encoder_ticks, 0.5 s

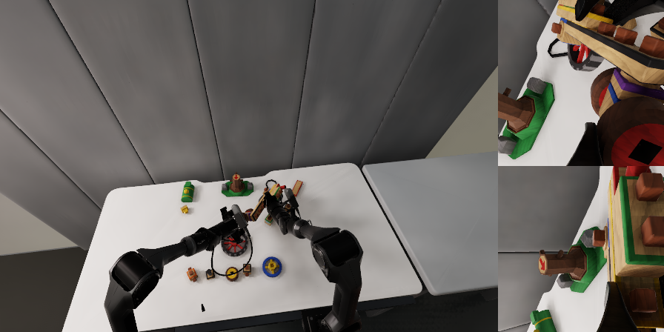R joints 18 108 -52 14 -15 65, 464 -161 135, 80 16 -58, -50 -36 -79, 31. L joints -41 109 -63 -3 -10 41, 389 -40 142, 59 -56 -59, -81 -38 -45, 51. Camera -75 -47 1007, 65 -4 -76, -9 -100 -3
2249,3276,1455,2206,1872,2788,31,1587,3290,1330,2015,1935,2513,51

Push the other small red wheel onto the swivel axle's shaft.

2283,3263,1452,2185,1878,2816,0,1580,3308,1327,2030,1919,2496,11
